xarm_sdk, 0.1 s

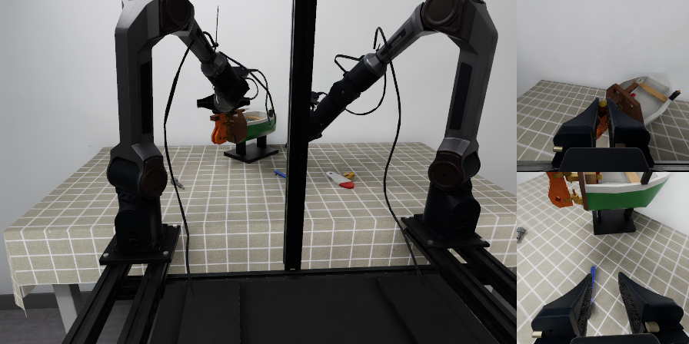R 323 -50 102, 54 41 -74, 63 -77 4, 40. L 426 159 189, 92 17 -35, 18 -98 0, 11. Camera -560 126 375, 92 -8 -37, -8 -100 0
right.set_servo_cartesian([322.6, -49.8, 102.0, 177.2, -42.3, 41.1])
right.set_gripper_position(344)
left.set_servo_cartesian([425.9, 159.3, 189.3, -179.5, -69.7, 10.1])
left.set_gripper_position(95)

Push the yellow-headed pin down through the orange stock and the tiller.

right.set_servo_cartesian([306.9, -79.5, 89.1, 177.5, -33.6, 37.1])
right.set_gripper_position(345)
left.set_servo_cartesian([425.7, 157.7, 191.3, -179.3, -69.7, 10.9])
left.set_gripper_position(0)
